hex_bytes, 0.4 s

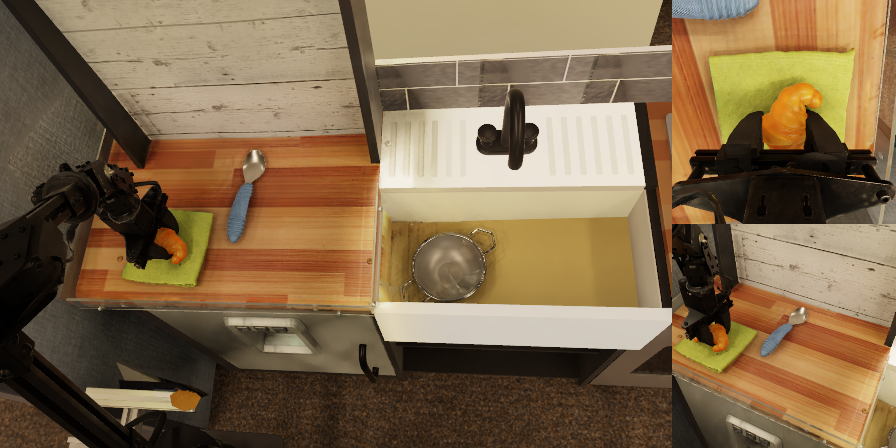R -339 674 305, 0 100 -1, -19 -1 -98, 31. Camera 700, -15 90 41, 99 17 0

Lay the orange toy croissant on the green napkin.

7FF7FD801800800800D9C
